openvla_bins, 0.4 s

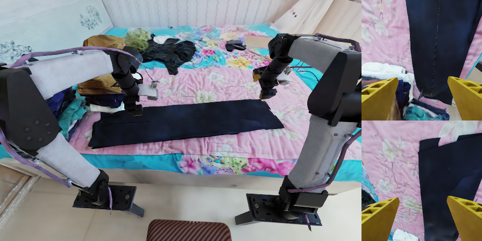R 378 -157 659, 5 36 93, 9 93 -36, 89. L -185 -81 608, 4 39 92, 10 91 -40, 90. Camera 563, -4 -65 -76

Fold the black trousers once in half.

128 128 128 128 128 128 244 128 128 128 128 128 128 242
